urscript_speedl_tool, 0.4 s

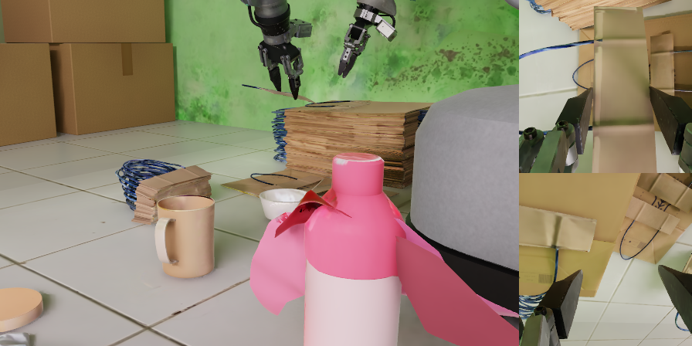R 197 72 1344, -36 93 -5, -29 -16 -94, 66. L 58 102 1188, 18 85 49, 68 25 -69, 47. Camera 325, 0 23 97, 100 0 0

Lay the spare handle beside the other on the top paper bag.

speedl(in_tool([-0.024, 0.121, 0.031, 0.04, -0.06, -1.48]), a=5) # right
rq_move(89) # right
speedl(in_tool([0.060, 0.006, 0.005, -0.02, -0.04, 0.04]), a=5) # left
rq_move(174) # left
